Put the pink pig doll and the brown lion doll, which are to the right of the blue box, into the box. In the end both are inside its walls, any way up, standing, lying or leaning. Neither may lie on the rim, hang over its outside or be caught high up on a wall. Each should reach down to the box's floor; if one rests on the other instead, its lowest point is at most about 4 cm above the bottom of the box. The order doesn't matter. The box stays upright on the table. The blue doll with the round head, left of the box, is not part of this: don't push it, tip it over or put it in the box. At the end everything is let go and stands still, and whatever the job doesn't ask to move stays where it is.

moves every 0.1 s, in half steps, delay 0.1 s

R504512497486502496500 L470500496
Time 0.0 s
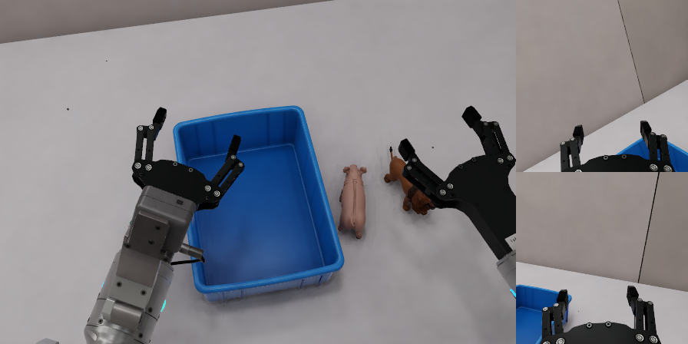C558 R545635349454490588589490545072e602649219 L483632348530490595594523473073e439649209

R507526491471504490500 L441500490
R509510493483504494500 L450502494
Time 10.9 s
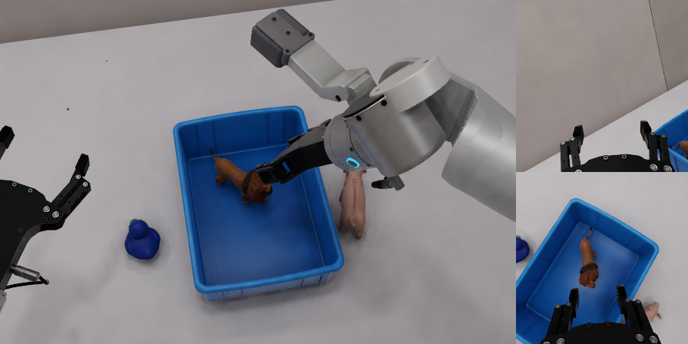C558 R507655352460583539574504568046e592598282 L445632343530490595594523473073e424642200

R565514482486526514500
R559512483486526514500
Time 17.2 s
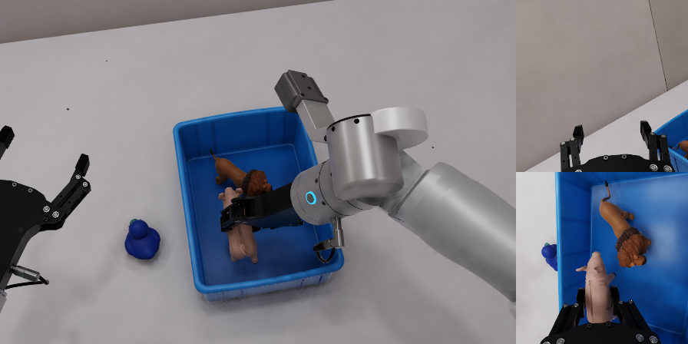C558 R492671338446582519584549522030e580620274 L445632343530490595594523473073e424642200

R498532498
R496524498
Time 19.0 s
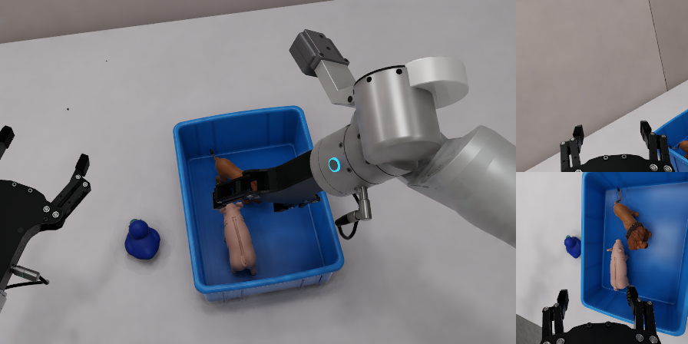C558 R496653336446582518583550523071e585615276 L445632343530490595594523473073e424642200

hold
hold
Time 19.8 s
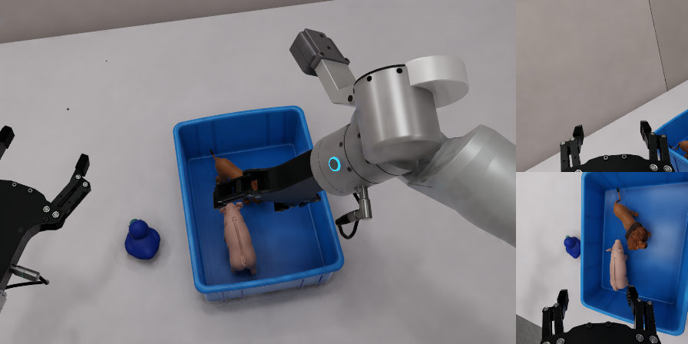C558 R496652337446582518583550523071e585615276 L445632343530490595594523473073e424642200

done
